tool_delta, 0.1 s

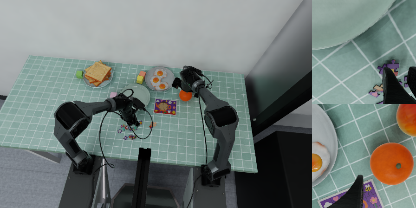R 180 878 543, 12 97 22, 88 0 -48, 99. L -123 953 390, 0 100 0, 74 0 -67, 22. Camera 979, 2 89 46, 100 -2 0

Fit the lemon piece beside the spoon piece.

R500500500500500500501 L497498506500500497499
